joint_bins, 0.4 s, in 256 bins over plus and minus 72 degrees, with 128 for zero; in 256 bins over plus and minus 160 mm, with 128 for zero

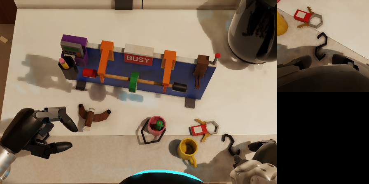R joints -41 -70 84 -16 93 23 -87, 246 -229 39, 45 37 -82, 62 -79 -1, 34, tips -30 62 127, -28 104 123, -56 44 54. L joints 26 80 -11 -10 -28 -39 9, 203 169 186, 0 -88 -48, 89 -21 40, 23, tips 7 70 130, 3 99 133, 43 41 59. Camera 16 30 871, 40 2 -92, 10 -100 2

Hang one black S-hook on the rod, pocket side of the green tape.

98 137 169 132 150 105 126 110 128 127 128 128 128 128 128 128 128 129 127 131 127 129 130 127 77 128 128 128 128 128 128 128 128 128
